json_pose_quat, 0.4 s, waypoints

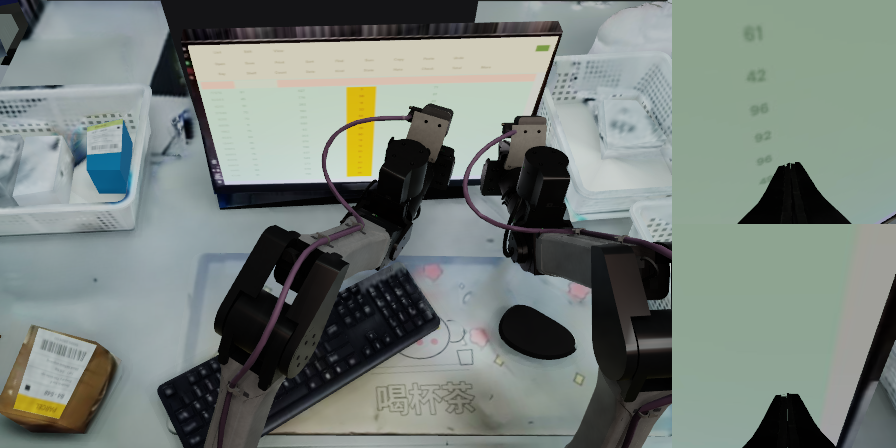R 537 -222 190, 98 -2 -20, -2 -100 0, 0. L 538 -102 229, 90 -44 -5, -44 -90 0, 0. Camera -119 77 883, 59 -2 -81, -3 -100 0
{"right": {"position": [0.537, -0.222, 0.190], "rotation": [0.007, 0.776, -0.005, 0.631], "gripper": 0.000}, "left": {"position": [0.538, -0.102, 0.229], "rotation": [0.157, 0.706, -0.163, 0.671], "gripper": 0.000}}

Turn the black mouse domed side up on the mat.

{"right": {"position": [0.483, -0.222, 0.194], "rotation": [0.012, 0.786, 0.003, 0.618], "gripper": 0.018}, "left": {"position": [0.489, -0.082, 0.225], "rotation": [0.143, 0.720, -0.160, 0.661]}}
